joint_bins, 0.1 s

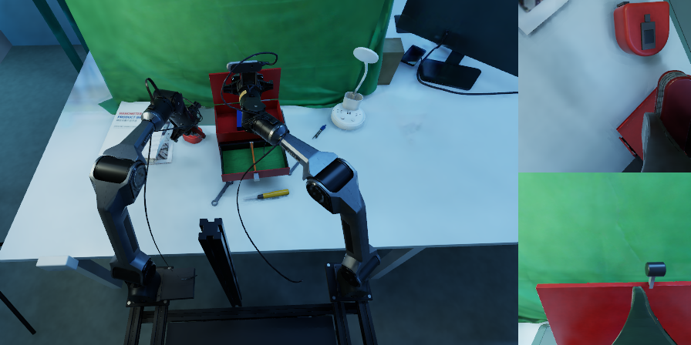R joints 42 117 -107 -77 35 82, 533 0 321, 97 9 -21, 9 -100 -1, 40. L joints -17 111 -98 2 58 -70, 464 190 150, 34 -8 -94, 78 -53 33, 19. Camera -199 -25 914, 54 -1 -84, -2 -100 0

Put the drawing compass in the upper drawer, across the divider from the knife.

124 127 132 140 133 124 82 127 124 127 127 133 131 0
